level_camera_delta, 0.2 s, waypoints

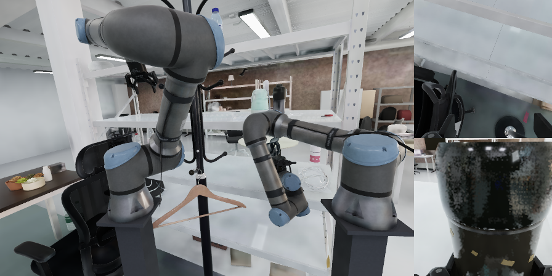R 401 496 1080, 16 31 94, 99 -1 -16, 74. L -303 -34 987, 6 88 47, 99 -1 -12, 87. Camera 588, -1 21 98, 100 7 0

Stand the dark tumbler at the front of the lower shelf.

R502504500500500500460
